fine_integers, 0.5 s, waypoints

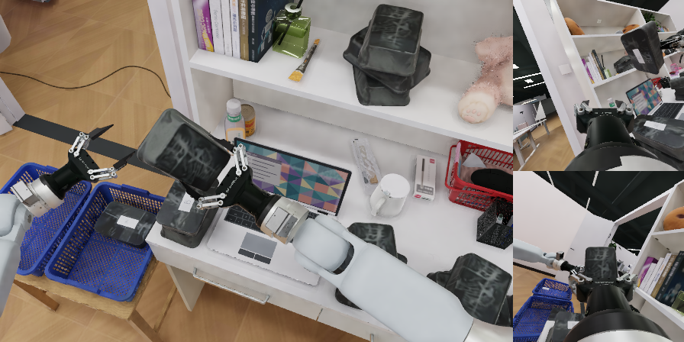R 502 189 373, 36 93 7, 82 -36 45, 100. L 574 412 268, 83 -55 12, -47 -79 -39, 81. Camera 87 -55 1003, 55 16 -82, 27 -96 0
50166,18949,37299,-12380,-13648,-18570,9989,57427,41157,26798,17632,-9535,22480,8129

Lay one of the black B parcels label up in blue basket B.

50163,18952,37314,-12359,-13647,-18587,5866,46317,28411,36145,18651,-3822,17879,8224
